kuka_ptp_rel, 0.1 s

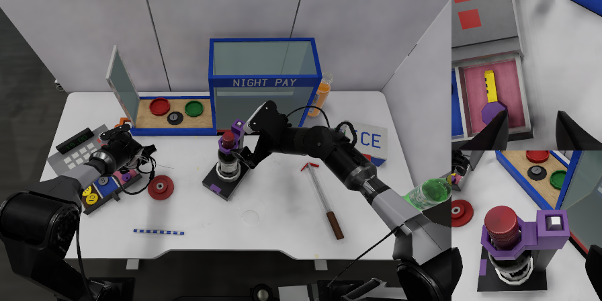R joints 27 91 -70 36 36 -52, 351 -48 253, 42 63 -65, 83 -56 -1, 99. L joints -14 102 -58 28 40 -65, 363 288 76, 28 24 -93, 53 -85 -6, 37. Camera -4 -9 855, 47 2 -88, 2 -100 -1

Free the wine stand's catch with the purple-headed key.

R: GRIP(99.4)
L: PTP_REL {A1 0.14, A2 -1.66, A3 2.49, A4 1.49, A5 -0.91, A6 -2.97}
L: GRIP(36.4)
